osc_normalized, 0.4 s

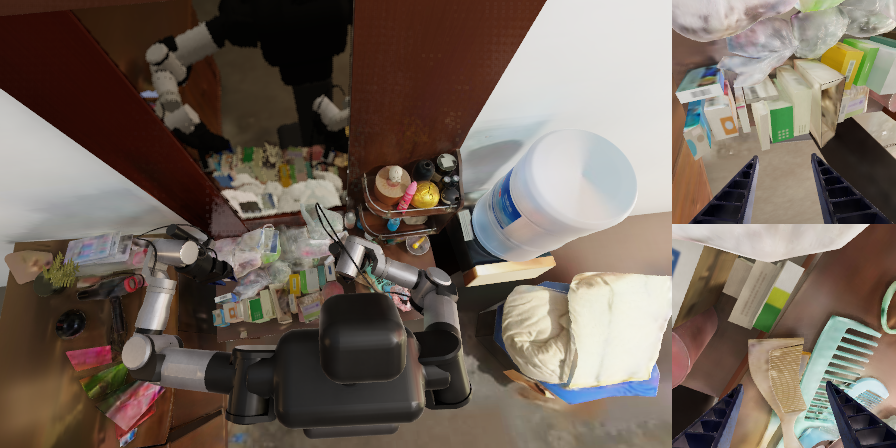R 305 -79 51, 5 -10 -99, 62 -78 11, 68. L 274 382 172, -12 -28 -95, 17 -95 26, 46. Camera 73 16 1331, 32 -1 -95, -6 -100 -1

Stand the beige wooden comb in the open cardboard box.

[0.009, 0.021, -0.027, -0.057, 0.078, 0.035, -0.33, 0.000, 0.000, 0.000, 0.000, 0.000, 0.000, 0.14]
